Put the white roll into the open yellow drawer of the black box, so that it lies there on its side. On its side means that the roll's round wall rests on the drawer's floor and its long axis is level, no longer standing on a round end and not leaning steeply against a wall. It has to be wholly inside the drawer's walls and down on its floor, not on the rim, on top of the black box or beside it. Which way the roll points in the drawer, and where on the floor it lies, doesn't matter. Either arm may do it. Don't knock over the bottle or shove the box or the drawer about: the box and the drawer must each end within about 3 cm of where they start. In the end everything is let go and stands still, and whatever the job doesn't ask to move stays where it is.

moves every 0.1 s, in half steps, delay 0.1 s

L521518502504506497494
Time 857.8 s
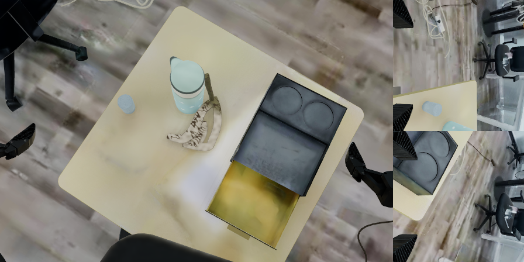C579 R597700284496561579600500504106e562647158 L401697300545558568584500445105e405638181

L544534506507514493494
L556546508506518491486e484508525
L555548510508518490488e479508530
L550544505507516493492
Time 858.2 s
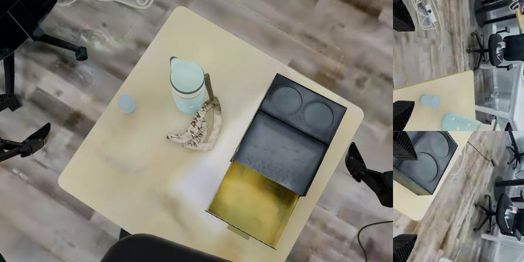C579 R597700284496561579600500504106e562647158 L409704302554552566578500437096e404640184

L552544506504514491488
L557542510508516490491
L555542510508518490493e495522548
L554542508506518491495e494520554
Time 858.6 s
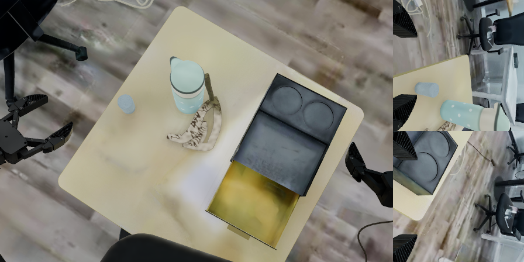C579 R597700284496561579600500504106e562647158 L420712303565544562570499428084e404645192

L554542508507518493500
L554538508507516493500
L532522508505508495500
L525518505503506495500
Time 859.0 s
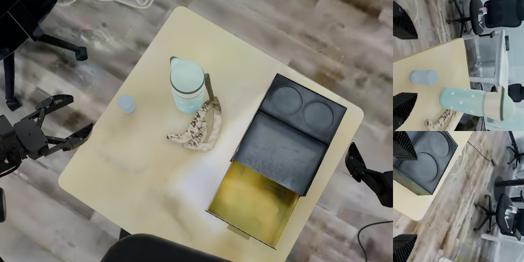C579 R597700284496561579600500504106e562647158 L430719304574538556561499421080e405649203

L529520501503508495500
L531518502503508495500
L525514503503508495500
L519510503504506497500e499504527
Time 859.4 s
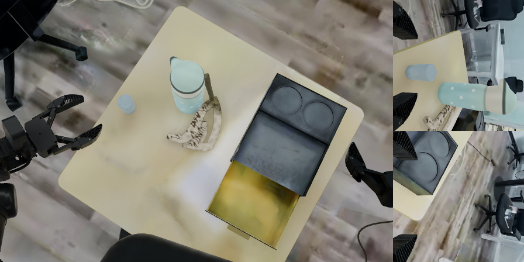C579 R597700284496561579600500504106e562647158 L435723304578534553557499418080e407652208

L515508503e496502521
L512508500500504498500
L513506502502504498500
L511506504
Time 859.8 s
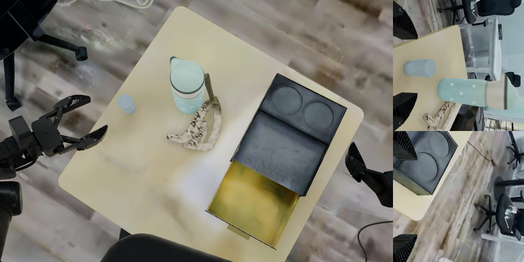C579 R597700284496561579600500504106e562647158 L438725305580532551554500416080e407652213

L513506502502504498500
L510506500
L505502503
hold
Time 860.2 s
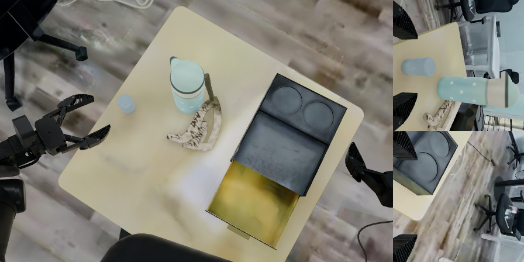C579 R597700284496561579600500504106e562647158 L440726305581531550553500415080e409653216

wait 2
L523518512
L539532521
L536524518
L528516517500500500493
